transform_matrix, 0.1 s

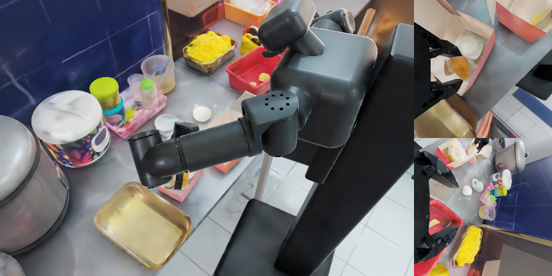R 273 -442 302, 77 32 -56, 39 -92 2, 103. L 333 191 51, 13 15 -98, -48 87 7, 60. Camera -77 706 1132, 30 -55 -78, -88 -47 0
right matrix: 0.505 0.393 0.768 0.273 0.231 -0.919 0.319 -0.442 0.832 0.017 -0.555 0.302; gripper: 0.103
left matrix: -0.868 -0.480 0.125 0.333 -0.462 0.874 0.151 0.191 -0.182 0.073 -0.981 0.051; gripper: 0.060

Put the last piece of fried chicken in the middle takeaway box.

left matrix: -0.869 -0.479 0.122 0.332 -0.461 0.874 0.151 0.192 -0.179 0.075 -0.981 0.043; gripper: 0.055
